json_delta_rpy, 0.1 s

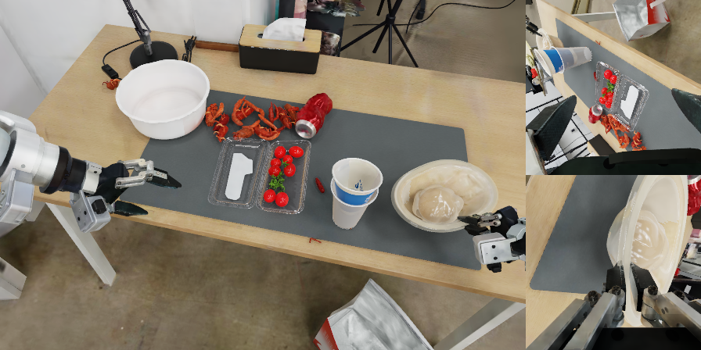R 577 -345 105, 60 37 -71, 60 38 70, 9. L 462 199 188, 30 -65 -70, -21 67 -71, 98. Camera 146 -35 749, 58 11 -81, 19 -98 0

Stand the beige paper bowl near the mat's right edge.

{"right": {"position": {"x": -0.1, "y": 0.3, "z": -6.4}, "grip": 0.00}, "left": {"grip": 1.00}}
